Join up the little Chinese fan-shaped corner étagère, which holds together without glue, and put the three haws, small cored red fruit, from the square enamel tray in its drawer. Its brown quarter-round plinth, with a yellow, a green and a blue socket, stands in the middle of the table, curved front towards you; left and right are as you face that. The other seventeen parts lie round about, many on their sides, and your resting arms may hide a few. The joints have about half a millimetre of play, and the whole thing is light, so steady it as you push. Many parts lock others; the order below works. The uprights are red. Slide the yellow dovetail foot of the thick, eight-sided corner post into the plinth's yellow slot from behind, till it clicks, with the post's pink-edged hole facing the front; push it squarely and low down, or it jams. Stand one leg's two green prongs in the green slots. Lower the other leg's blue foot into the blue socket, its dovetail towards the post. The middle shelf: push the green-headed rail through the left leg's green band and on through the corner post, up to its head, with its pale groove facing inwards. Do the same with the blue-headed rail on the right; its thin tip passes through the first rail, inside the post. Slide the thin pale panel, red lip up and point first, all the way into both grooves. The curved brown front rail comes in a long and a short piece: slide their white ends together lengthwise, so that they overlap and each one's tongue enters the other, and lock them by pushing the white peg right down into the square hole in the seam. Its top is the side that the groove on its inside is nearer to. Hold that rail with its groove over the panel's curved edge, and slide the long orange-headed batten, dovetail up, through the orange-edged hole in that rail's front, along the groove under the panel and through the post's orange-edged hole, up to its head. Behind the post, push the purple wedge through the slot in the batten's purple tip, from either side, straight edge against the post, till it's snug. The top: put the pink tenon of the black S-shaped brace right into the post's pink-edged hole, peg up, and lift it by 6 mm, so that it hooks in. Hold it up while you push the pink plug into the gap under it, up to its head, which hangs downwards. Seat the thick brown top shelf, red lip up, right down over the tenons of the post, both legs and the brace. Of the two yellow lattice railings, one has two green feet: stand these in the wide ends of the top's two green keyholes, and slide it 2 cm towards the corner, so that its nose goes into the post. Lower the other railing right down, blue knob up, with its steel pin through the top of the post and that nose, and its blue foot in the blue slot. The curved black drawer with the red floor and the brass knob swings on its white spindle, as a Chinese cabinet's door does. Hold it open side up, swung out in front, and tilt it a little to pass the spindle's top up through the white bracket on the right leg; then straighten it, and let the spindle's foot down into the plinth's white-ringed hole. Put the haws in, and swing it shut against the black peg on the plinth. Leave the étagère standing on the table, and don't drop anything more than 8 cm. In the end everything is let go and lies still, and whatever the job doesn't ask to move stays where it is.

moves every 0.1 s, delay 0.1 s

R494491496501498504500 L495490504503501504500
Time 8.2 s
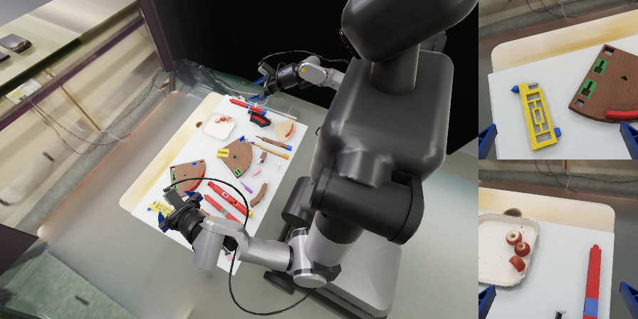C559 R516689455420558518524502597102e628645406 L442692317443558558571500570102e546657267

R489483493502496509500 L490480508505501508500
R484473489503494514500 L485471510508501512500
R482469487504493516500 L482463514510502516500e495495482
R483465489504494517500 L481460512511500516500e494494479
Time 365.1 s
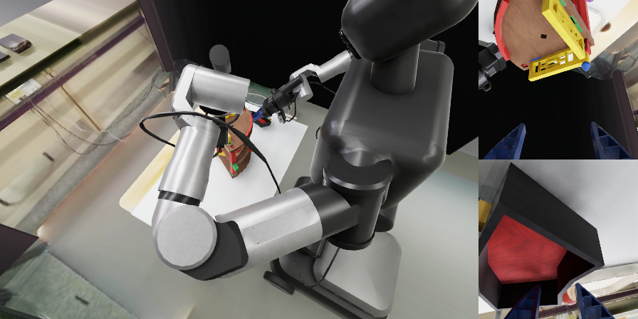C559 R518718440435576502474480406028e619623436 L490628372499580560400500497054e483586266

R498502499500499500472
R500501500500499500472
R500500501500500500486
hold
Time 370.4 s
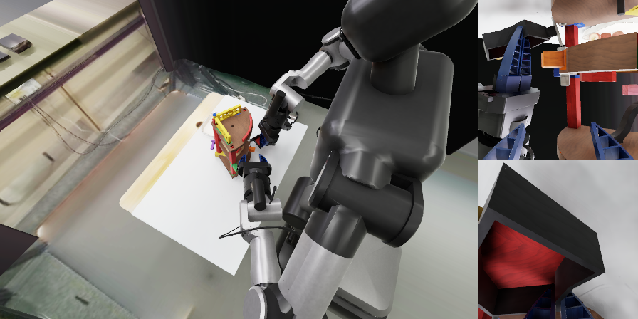C559 R527716395478597491538500407003e594622438 L515686365498540592400499498054e521635238

R498493500
R498495500
R499498500
hold
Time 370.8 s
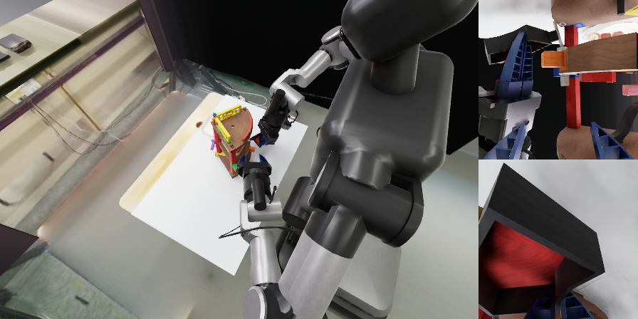C559 R526715394478597491538500407003e594621439 L515686365498540592400499498054e521635238

hold
R499496500
R498493500
R497492499
R497492499
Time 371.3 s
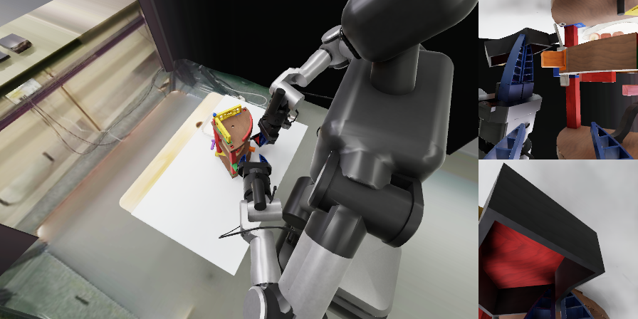C559 R526713394478597491537500407003e594621439 L515686365498540592400499498054e521635238

R498496499498500505498
R498500500496500510498
R501504500495501512498
R501505500495501513498
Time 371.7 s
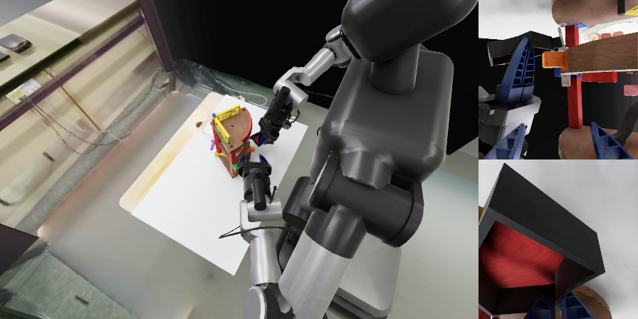C559 R525712394469594488538500407003e599620440 L515686365498540592400499498054e521635238

R501504499495500512498
R501504499495500511498
R501503500497501506498
R502502500
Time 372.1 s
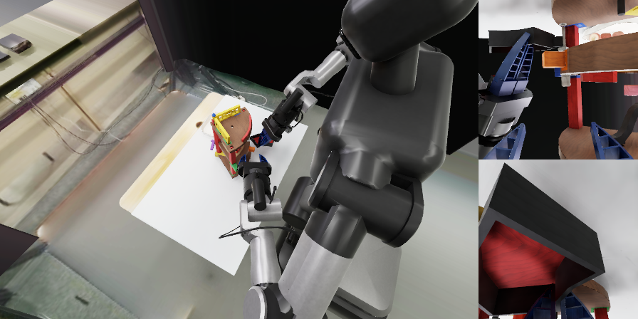C559 R524714394454587482538501407003e609621439 L515686365498540592400499498054e521635238

hold
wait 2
R500500500
R500501500500499500498
R500503500
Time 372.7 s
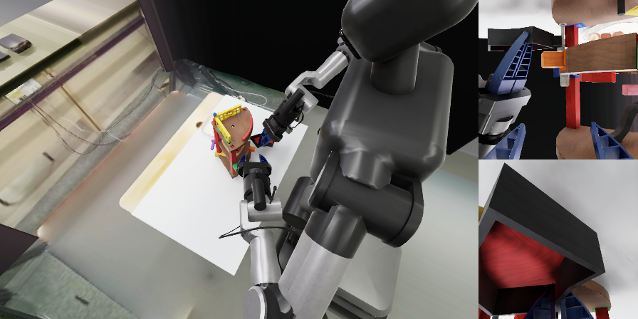C559 R525714394453586481537500407003e610621439 L515686365498540592400499498054e521635238

R501506501
R501507500
R501507500
R501505500
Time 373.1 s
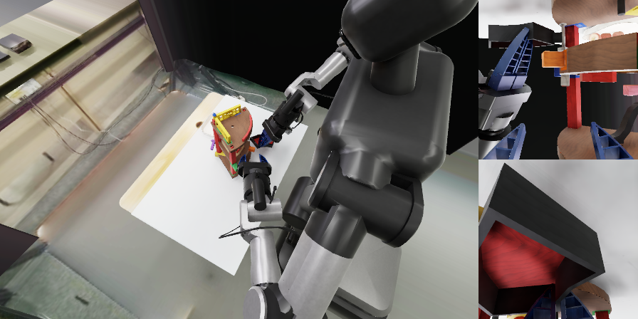C559 R525716394453586481537500407003e610622439 L515686365498540592400499498054e521635238

R501502500
hold
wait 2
R501500500
R501500500500500500514
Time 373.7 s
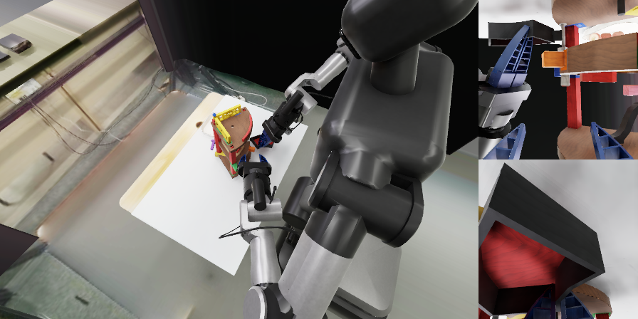C559 R525716394453586481537500407003e610622438 L515686365498540592400499498054e521635238

R500500500500500500513
R500500500500500500509
hold
hold
